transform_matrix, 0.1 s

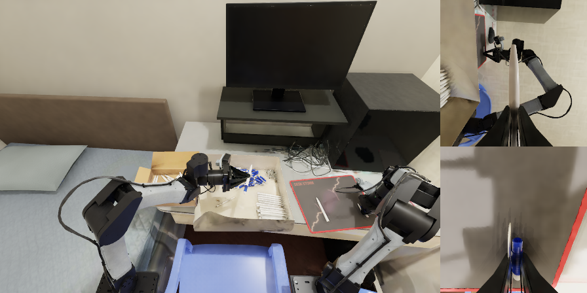R 268 -582 17, 0 0 -100, 13 -99 0, 12. L 306 -79 208, 9 -99 -8, 8 -7 99, 9. Camera -105 -14 791, 70 4 -72, 3 -100 -3
right matrix: 0.992 0.126 -0.002 0.268 0.126 -0.992 -0.001 -0.582 -0.003 0.001 -1.000 0.017; gripper: 0.012
left matrix: 0.993 0.079 0.088 0.306 0.093 -0.069 -0.993 -0.079 -0.072 0.994 -0.076 0.208; gripper: 0.009

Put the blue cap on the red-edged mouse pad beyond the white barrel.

right matrix: 0.994 0.109 0.000 0.279 0.109 -0.994 -0.004 -0.587 0.000 0.004 -1.000 0.016; gripper: 0.008
left matrix: 0.993 0.080 0.087 0.305 0.093 -0.070 -0.993 -0.079 -0.073 0.994 -0.077 0.208; gripper: 0.004
